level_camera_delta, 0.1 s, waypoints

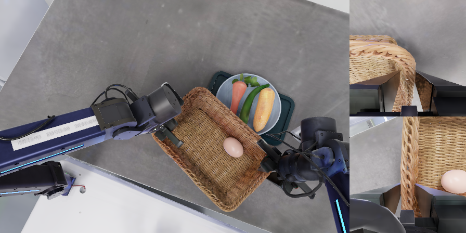R 218 653 21, -28 96 -5, -69 -17 70, 20. L -28 653 158, 29 92 26, -70 2 72, 19. Camera 776, -1 97 24, 100 1 0

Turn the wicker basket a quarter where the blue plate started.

R542496501502477498480 L518496453502477501481
